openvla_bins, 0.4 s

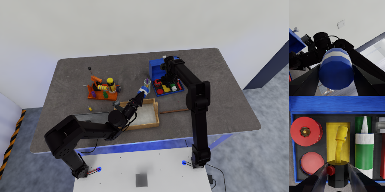R 157 -84 1031, -6 34 94, 97 -20 13, 29. L -13 -11 766, 57 -79 22, 22 -10 -97, 46. Camera 881, -1 -55 -83

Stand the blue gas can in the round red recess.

128 128 128 128 128 128 0 129 122 123 160 119 172 0
